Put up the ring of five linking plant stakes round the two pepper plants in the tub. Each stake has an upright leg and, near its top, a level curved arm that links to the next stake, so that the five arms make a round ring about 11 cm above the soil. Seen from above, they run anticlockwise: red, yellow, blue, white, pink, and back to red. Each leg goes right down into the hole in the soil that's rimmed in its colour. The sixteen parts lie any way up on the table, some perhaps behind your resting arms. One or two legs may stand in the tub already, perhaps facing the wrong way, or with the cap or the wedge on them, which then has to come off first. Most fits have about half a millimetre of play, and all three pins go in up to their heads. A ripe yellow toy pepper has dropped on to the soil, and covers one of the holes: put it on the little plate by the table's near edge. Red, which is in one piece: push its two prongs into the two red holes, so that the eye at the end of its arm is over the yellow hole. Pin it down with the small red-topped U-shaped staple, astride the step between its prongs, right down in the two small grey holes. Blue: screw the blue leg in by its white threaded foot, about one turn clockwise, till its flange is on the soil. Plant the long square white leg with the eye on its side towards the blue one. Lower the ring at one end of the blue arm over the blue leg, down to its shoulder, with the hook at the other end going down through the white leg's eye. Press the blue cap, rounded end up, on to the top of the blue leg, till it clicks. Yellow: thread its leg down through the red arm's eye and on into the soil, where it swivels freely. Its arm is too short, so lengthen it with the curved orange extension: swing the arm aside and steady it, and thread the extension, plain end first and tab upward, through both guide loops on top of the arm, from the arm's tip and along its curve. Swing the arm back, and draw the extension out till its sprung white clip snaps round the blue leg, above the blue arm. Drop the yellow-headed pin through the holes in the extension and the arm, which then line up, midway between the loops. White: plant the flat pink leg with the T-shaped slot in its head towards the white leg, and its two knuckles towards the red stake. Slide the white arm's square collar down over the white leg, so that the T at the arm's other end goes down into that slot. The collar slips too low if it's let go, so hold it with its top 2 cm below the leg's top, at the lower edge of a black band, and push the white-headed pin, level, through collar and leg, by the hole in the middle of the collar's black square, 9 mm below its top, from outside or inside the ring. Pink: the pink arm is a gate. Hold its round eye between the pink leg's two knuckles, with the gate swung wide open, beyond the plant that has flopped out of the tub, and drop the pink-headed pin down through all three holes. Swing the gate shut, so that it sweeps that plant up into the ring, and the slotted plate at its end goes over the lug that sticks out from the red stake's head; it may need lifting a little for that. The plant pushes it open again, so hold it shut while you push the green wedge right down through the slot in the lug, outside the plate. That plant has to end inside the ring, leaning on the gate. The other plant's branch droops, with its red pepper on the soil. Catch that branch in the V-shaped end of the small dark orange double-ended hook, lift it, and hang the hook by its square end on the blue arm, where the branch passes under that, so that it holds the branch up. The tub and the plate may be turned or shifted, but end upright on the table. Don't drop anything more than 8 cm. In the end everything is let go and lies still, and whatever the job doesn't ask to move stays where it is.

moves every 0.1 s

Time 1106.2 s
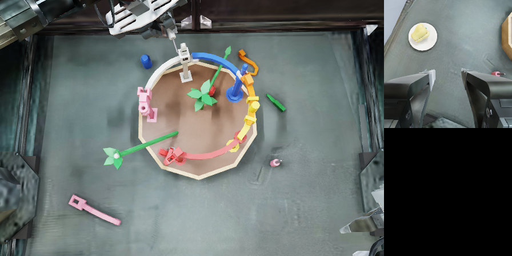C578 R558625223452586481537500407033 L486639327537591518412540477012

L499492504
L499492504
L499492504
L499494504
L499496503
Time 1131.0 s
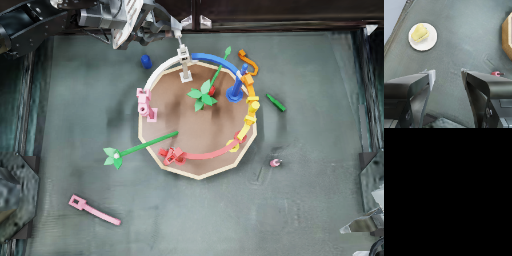C578 R558625223452586481537500407033 L490634326583552520449585490012

L501494502
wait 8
L500502501
hold
hold
L500503500
L500503500
L500503500
L499503500
L499503500
L499503500
L499502499
L499502498
L500502497
L500502496
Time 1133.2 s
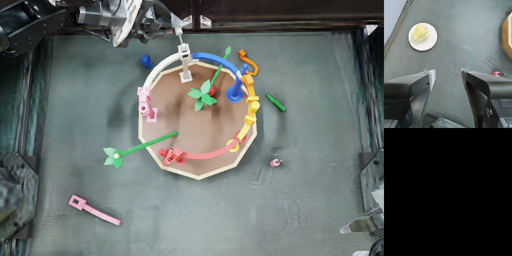C578 R558625223452586481537500407033 L491632327584551521450586490012

L500502495
L500502495
L500502494
L501502493
L500502493
L501501492
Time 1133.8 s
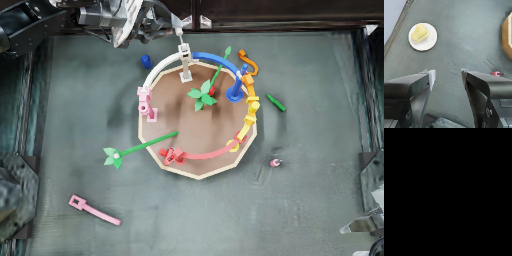C578 R558625223452586481537500407033 L491632327583551521450586490012

L500501492
L501500491
L500500494
L500499495
L499499495
L499499495
L499499495
L499499495
L500499495
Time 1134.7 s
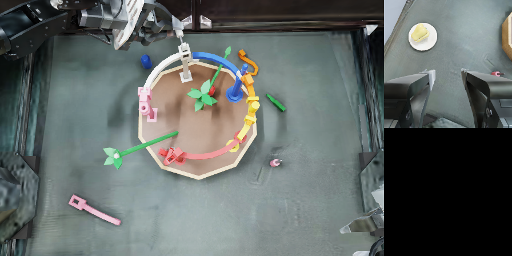C578 R558625223452586481537500407033 L491633325583551521450586490012

L499499495
L500499497
L499499498
L499499498
L499499498
L499500498
L499499498
L499499498
L499500498
L499499498
L498499499
L498499499
L499499498
L499499498
L498499499
L498499499
L498499499
L499499498
L499500497
L499499497
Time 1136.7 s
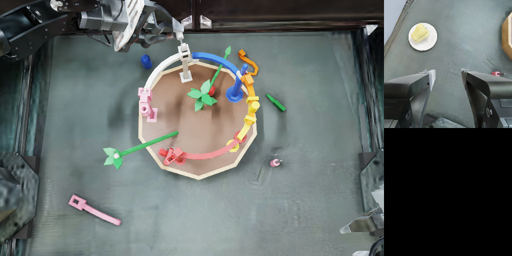C578 R558625223452586481537500407034 L491633324583551520450586490012

L499500496
L499501496
L500501496
L500500496
L500500496
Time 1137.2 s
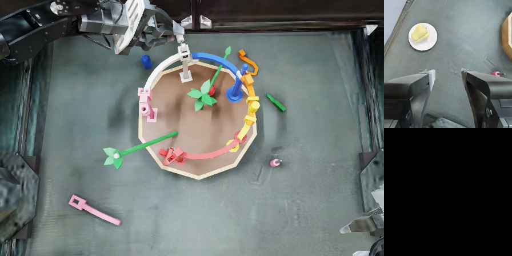C578 R558625223452586481537500407034 L492633323584551520450586490012

L499501496
L500501496
L500500495
L500500495
L500501495
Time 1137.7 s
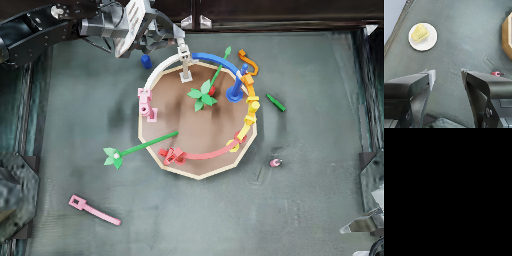C578 R558625223452586481537500407034 L492633321584551520450586490012

L500501496
L500500495
L500501496
L500500496
L500500496
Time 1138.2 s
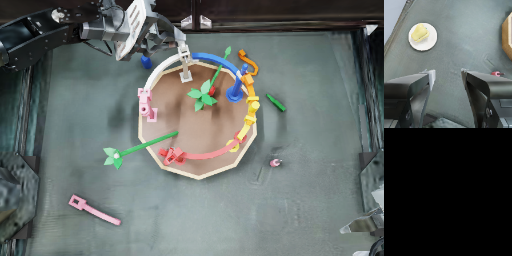C578 R558625223452586481537500407034 L492633320583551520450586490012

L500500496
L500500496
L500500496
L501500495
L501500494
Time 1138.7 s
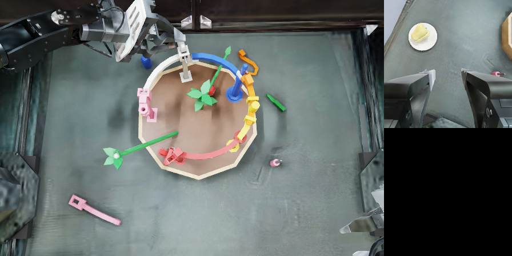C578 R558625223452586481537500407034 L492633319583551521450586489012

L501500495
L501501495
L501501495
L501500495
L501501495
L501499495
L501501495
L501500495
L501501495
L501501494
L501500496
L500500500500500500490
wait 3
L500502500
L500501501
L500503501
L500503500
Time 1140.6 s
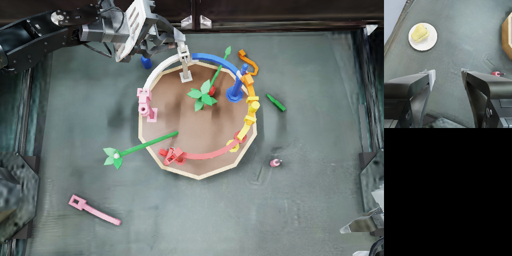C578 R558625223452586481537500407034 L492633319583551521450586490012

L499505501
L500507500
L500506501
L499508501
L499508501
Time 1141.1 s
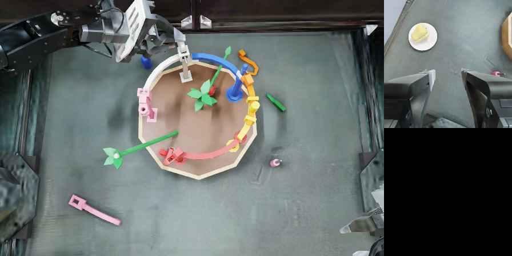C578 R558625223452586481537500407034 L492633319584550522451586490012

L499509500
L500509501
L500508501
L499509501
L499509500
L499509500
L499509500
L499508501
L499509500
L499508501
L499509501
L499509501
L499510501
L499509500
L499509500
L499509501
L499508501
L499510500
L499510500
L499508501
L499510500
L499510500
L499509501
L499509500
L499510500
L499509501
L500506500499500502520
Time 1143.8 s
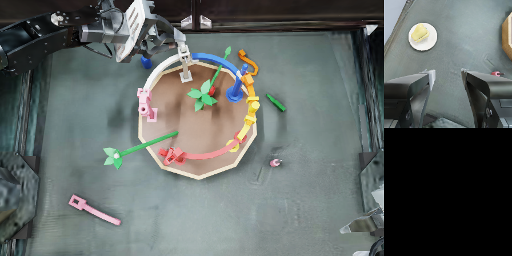C578 R558625223452586481537500407034 L492633319584550522451587490013

L500502500499500502520
L500502500499500501515
hold
L497498501
L494496500
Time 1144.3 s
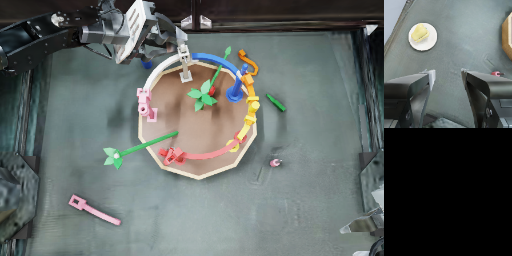C578 R558625223452586481537500407034 L492633318583551521450586489030

L488493500
L483493499
L478492499
L475491500
L481496502
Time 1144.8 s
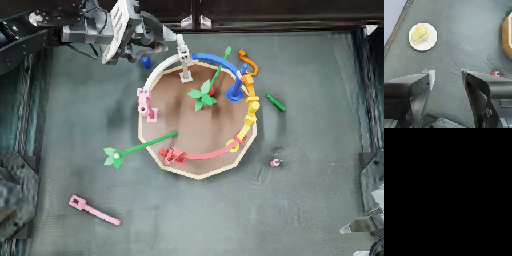C578 R558625223452586481537500407034 L486628316584550520451587490030

L489500504
L494505504
L495505503
L495504505
L496505504
L496504504
L496504505
L496504504
L496504504
L496504504
L496504504
L495505505
L497504504
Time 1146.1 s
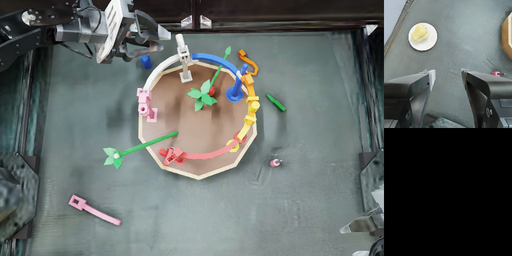C578 R558625223452586481537500407034 L484627316584550521451586490030

L498503502
L499503502
L499503502
L499503501
L499503502
L499503502
L499503502
L499503501
L499503501
L499503501
L499503501
R499492506498501500500 L499502502
R498484513496502499500 L499502501
R496479517490506499500 L501488499503500498500
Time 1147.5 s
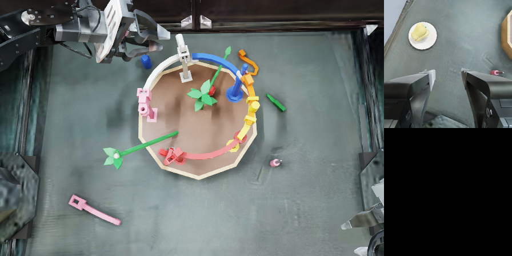C578 R559623226454586479537497407034 L484627316584550521451586490030

R494479518485509498500 L503475498505501496500
R495483516483510498500 L508465490507505497500
R495485514483509498500 L513463485508507498500
R495487510485508499500 L515464482508509499500
R495487510486507499500 L519466478508511502500
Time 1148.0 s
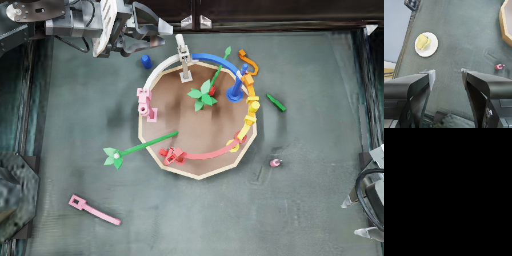C578 R557619233454582467523475406034 L487615312586547519452588500030

R495486511485507499500 L521469475509512505500
R496487511487506499500 L521473476509512505500
R496487513486507499500 L522476474510512506500
R495487513486506499500 L522476473510511507500
R495488513487506499500 L522481474509510508500
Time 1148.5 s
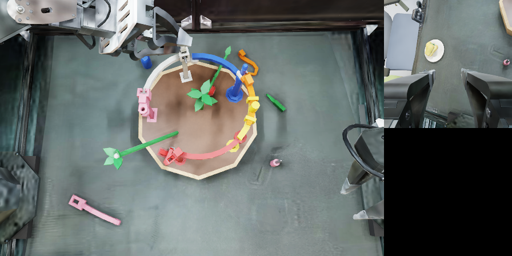C578 R556615239454577456512456411034 L495605301584554510445582517030

R495487514486506499500 L524485472510509509500
R495486515485506499500 L525491472511508511500
R495487515488506500500 L523494475510507510500
R495486516487506500500 L524498473510506511500
R494484519486507500500 L526500472512505512500
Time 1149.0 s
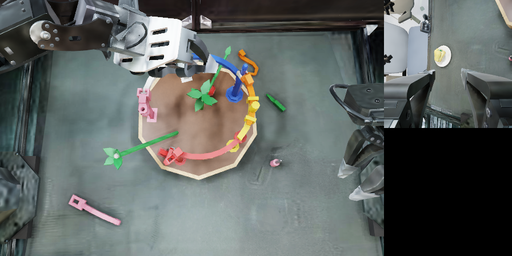C578 R554612246452569446500439421034 L504601289575565510436569532030

R496486516488506500500 L522500477510504510500
R495485519487506500500 L523504474512503510500
R494484522485507499500 L524508475513501512500
R495486519488506500500 L520506479511501509500
R495485522488506500500 L521510475512501509500
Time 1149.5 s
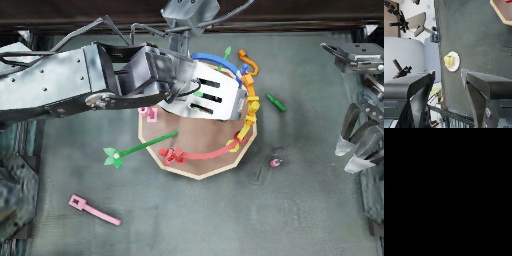C578 R552609255449560438489424436034 L512605278563575518426552543030

R494483526486507500500 L522514477514498509500
R495484523489506500500 L519512481512499508500
R495483527489506500500 L519515478513500507500
R493480531488505500500 L519518479514499507500
R494481531489506501500 L518519483514498506500
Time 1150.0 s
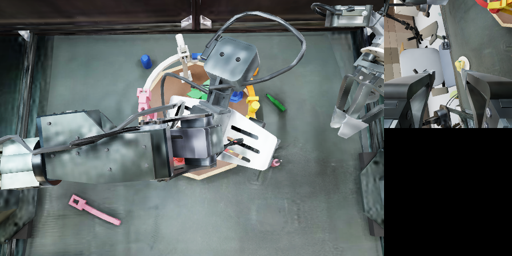C578 R549604267445549433480414453034 L519613270552579533419533548030

R494482530491505502500 L518522479514499506500
R495482529493504502500 L519525479515499505500
R495482527494503502500 L518524481514499504500
R498486516497502502500 L518526481514500503500
R499489507 L518528483515499502500
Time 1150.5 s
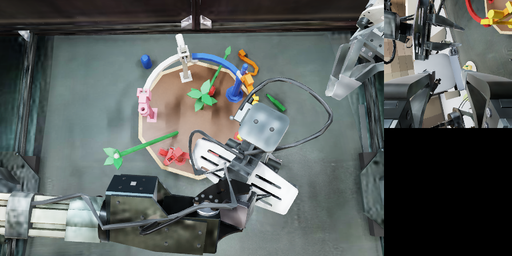C578 R546600278441543432476410464034 L525625262544575549415516550030

R500491501 L518529483516499501500
R501492499502499503500 L518529484516500500500
R501492499 L518530485516500499500
R501492499502499503500 L518531486516500498500
R501492499502499503500 L512518490511501498500
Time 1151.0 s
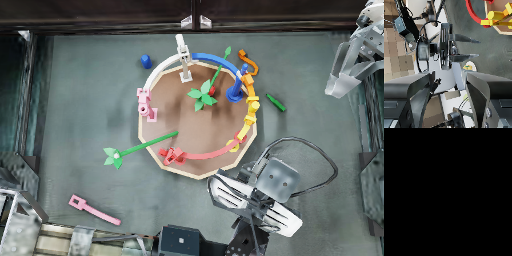C578 R546600278441543431476410464034 L531641256541564565414504551030

R501492499 L513518491511501497500
R501492499501499503500 L515521493511500496500
R501493499 L516527493512500497500
R501492498502499503500 L514519492510501497500
R501492498502500503500 L513514495506501497500
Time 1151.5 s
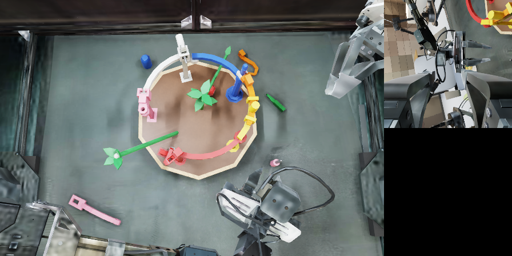C578 R546600278441543431476410464034 L536652255542554573414499551030

R501492498502500503500 L511510499504500497500
R501492499502500503500 L511507501502500497500
R501492498501499503500 L510506502
R501492498502499502500 L508503502
R501492498502499502500 L508502503
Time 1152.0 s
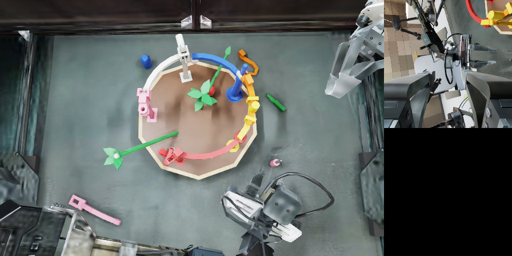C578 R546600278441543431476410464034 L538658254543552574414498551030

R501492498502499503500 L507501504501499498500
R501493498502500503500 L507502504
R501493498502499503500 L507501504
R501493498502499503500 L506499504
R502492498501499503500 L505496504
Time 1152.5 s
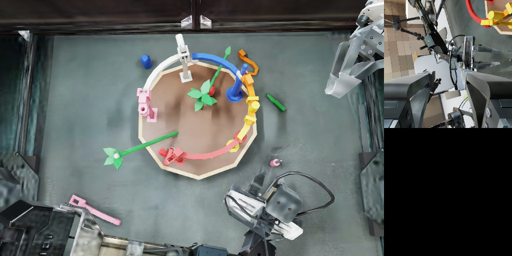C578 R546600278441543431476410464034 L540661255542552574414498550030

R501493498502499503500 L504494503
R501493498502499503500 L503493503
R501493498502499503500 L504493503
R501493498 L503494502
R501493498502499502500 L502495502
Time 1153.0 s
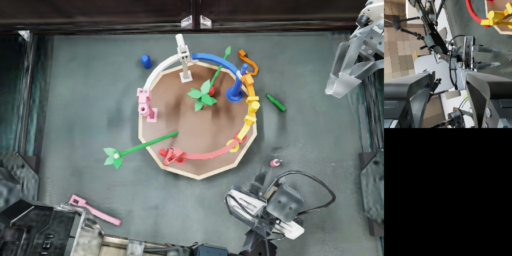C578 R546600278441543431476410464034 L540660255542552574414499550030

R501493498502500503500 L502496501
R501493498502500503500 L502496501
R501494498 L502496501
R501493498 L502496501
R501494498 L502496501
R501494498 L502496501
R501494498 L501497501
R501494498
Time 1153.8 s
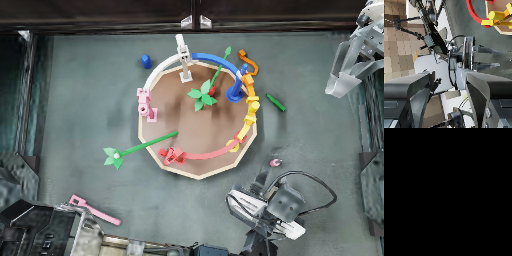C578 R546600278441543431476410464034 L541660255543551574414500550030

R501494498
R501494498
R501494498
R501494498
R501493498
R501493498
R501494498
R501494498
R501494498
R501495499
R501497499
R501497499
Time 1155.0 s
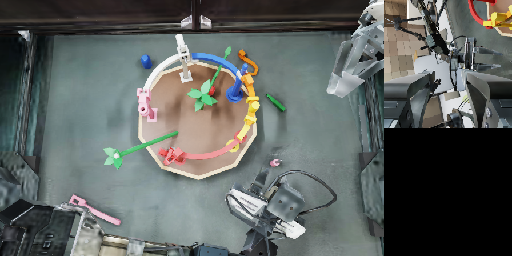C578 R546598278440543432478410463034 L541660255543551574414500550030

R500498499
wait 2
L501502502
L503503504
L504504506
L504506506
L504508506
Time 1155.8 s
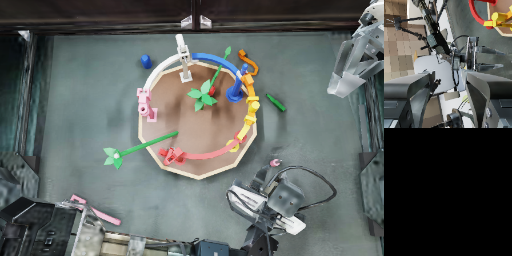C578 R546598278440542432478410463034 L541660257543551575413500550030

L505509505
L505509505
L505508505
L506507505
L505508505
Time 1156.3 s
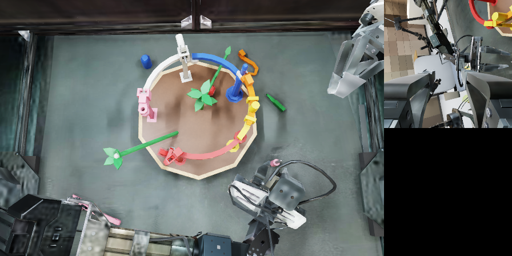C578 R547598278440542432478410463034 L543662260543551575413500550030

L505508506
L505508505
L505508505
L505507504
L505506505
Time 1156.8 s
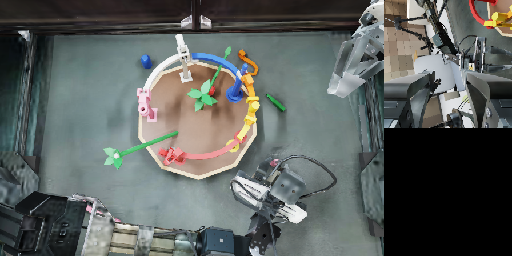C578 R547598278440542432478410463034 L544664262543551575413500549030

L505506505
L504506505
L505506504
L504505503
L503504501
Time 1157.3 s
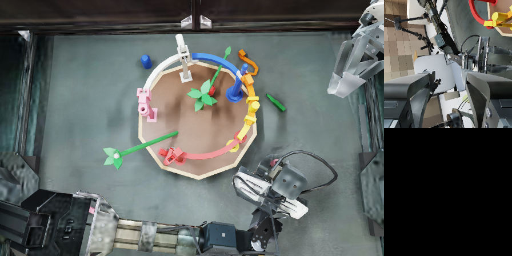C578 R547598278440542432478410463034 L545666264543551575413500549030

L502503500
L502503499
L502503499
L502503499
L501503499
L501502499
L501502500
L500502500
L500502500
L501502499
L500502499
L500503500
L500502500
L500502499
L500502499
L500502500
L500502500
L500502499
L500502500
L500502500
L500502500
L500502499
hold
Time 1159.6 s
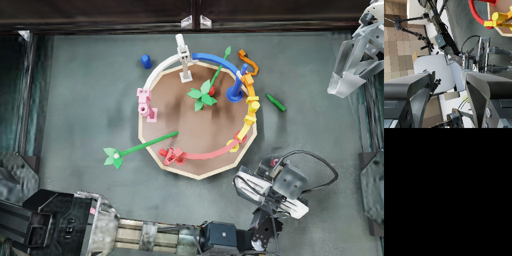C578 R547598278440542432478410463034 L546666264543551575413500550030

L500502500500500500470
L500501500500500500470
L500501500500499500483
L500503500
L500502498
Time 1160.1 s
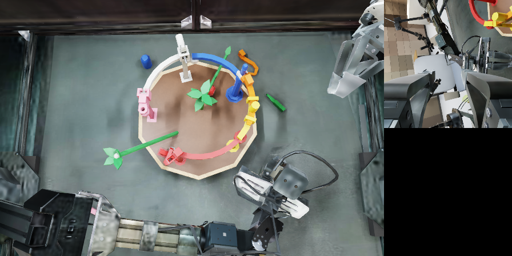C578 R547598278440542432478410463034 L546666264543551575413500550005

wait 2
L500501498
hold
L500502499
L500502499
hold
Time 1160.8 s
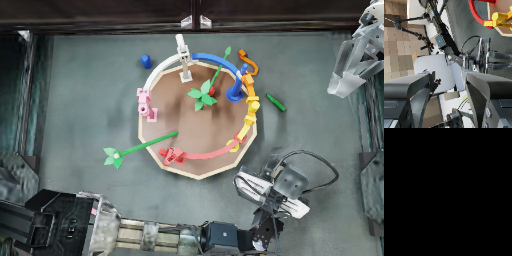C578 R547598278440542432478410463034 L546666264542551575413500549005

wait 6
L499492499
L498483497
L497476496
L498468496
L499457495501501498496
